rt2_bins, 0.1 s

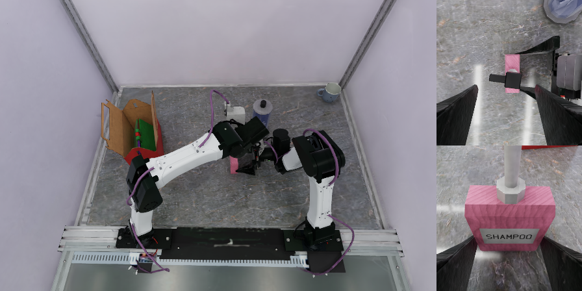R 302 -43 42, -6 99 -9, 100 6 -2, 78. L 294 -18 193, 69 6 -72, 6 -100 -3, 71. Camera -153 -5 970, 50 4 -87, 2 -100 -4

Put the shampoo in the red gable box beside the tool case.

0 128 128 128 128 128 128 51 129 128 126 128 128 128 44
